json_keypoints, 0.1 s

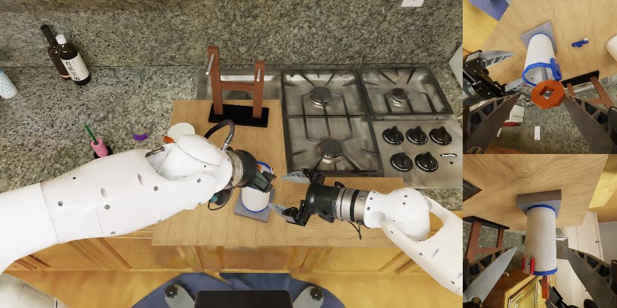R 391 -89 144, 40 81 -43, -90 44 -1, 84. L 405 -31 232, 52 -37 -77, 60 80 2, 72. Camera -3 -2 877, 57 4 -82, 3 -100 -3
{"right": {"points": [343.3, -185.9, 195.9, 437.9, -111.4, 145.0, 344.4, -66.0, 143.8]}, "left": {"points": [342.3, 14.3, 324.0, 432.2, 6.0, 232.6, 377.1, -67.5, 231.2]}}

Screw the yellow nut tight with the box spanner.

{"right": {"points": [343.6, -185.9, 195.7, 438.7, -111.5, 145.1, 344.4, -65.7, 143.8]}, "left": {"points": [335.2, 6.2, 326.9, 426.6, 10.2, 236.4, 381.6, -71.2, 235.1]}}
